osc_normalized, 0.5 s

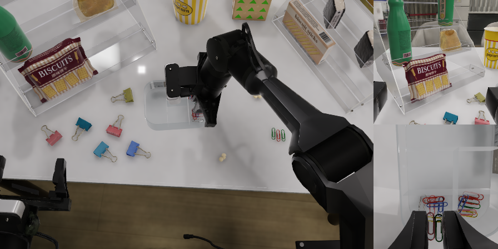R 361 -8 68, -3 22 -97, 99 11 0, 11. L 180 289 178, 100 -1 -3, -1 -100 -6, 90. Camera 7 6 850, 36 1 -93, 4 -100 0

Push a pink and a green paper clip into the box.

[0.001, -0.003, -0.003, 0.000, 0.000, 0.000, 0.80, 0.000, 0.000, 0.000, 0.000, 0.000, 0.000, -1.00]
